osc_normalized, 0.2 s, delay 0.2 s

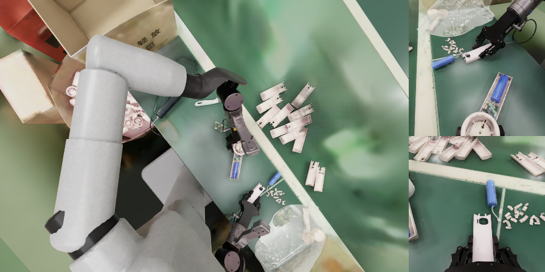R 254 -133 19, 80 19 -57, 23 -97 0, 31. L 331 80 37, -21 -71 -67, -96 28 1, 60. Camera 267 239 762, -3 -6 -100, 80 -60 1

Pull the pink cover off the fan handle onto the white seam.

[-0.003, 0.002, 0.001, -0.006, 0.008, -0.001, -0.23, 0.000, 0.000, 0.000, 0.000, 0.000, 0.000, 0.45]
